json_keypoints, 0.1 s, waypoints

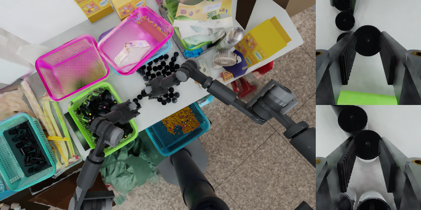R 641 0 33, 14 52 -84, 97 -25 0, 25. L 592 66 88, 7 -36 -93, -98 -17 0, 25. Camera 513 -21 975, 4 -1 -100, -47 -88 0
{"right": {"points": [624.7, -62.1, 134.1, 619.1, 6.0, 32.9, 662.7, -5.2, 33.0]}, "left": {"points": [584.5, 109.7, 199.4, 570.2, 62.1, 87.8, 614.5, 69.8, 87.9]}}

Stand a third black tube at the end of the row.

{"right": {"points": [623.4, -62.6, 133.1, 619.6, 4.4, 31.6, 659.6, -5.8, 31.7]}, "left": {"points": [585.5, 110.1, 199.5, 572.6, 62.7, 88.1, 612.7, 69.4, 88.1]}}
